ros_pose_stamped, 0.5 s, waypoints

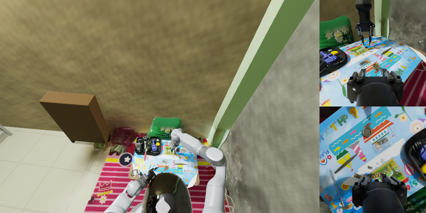R 579 -82 39, -1 0 -100, 56 83 0, 27. L 405 29 56, 66 -56 -50, -66 -75 -2, 45. Camera -43 26 1274, 70 4 -71, 9 -100 3
right_pose: {position: {x: 0.5790, y: -0.0817, z: 0.0389}, orientation: {x: -0.293, y: -0.956, z: 0.001, w: 0.005}}
right_gripper: {position: 0.0271}
left_pose: {position: {x: 0.4049, y: 0.0289, z: 0.0563}, orientation: {x: 0.808, y: -0.309, z: 0.472, w: 0.167}}
left_gripper: {position: 0.0450}

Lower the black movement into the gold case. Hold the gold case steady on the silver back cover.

right_pose: {position: {x: 0.6155, y: -0.1020, z: 0.0257}, orientation: {x: -0.243, y: -0.970, z: 0.004, w: 0.000}}
right_gripper: {position: 0.0275}
left_pose: {position: {x: 0.4277, y: -0.0045, z: 0.0289}, orientation: {x: 0.801, y: -0.358, z: 0.438, w: 0.196}}
left_gripper: {position: 0.0439}
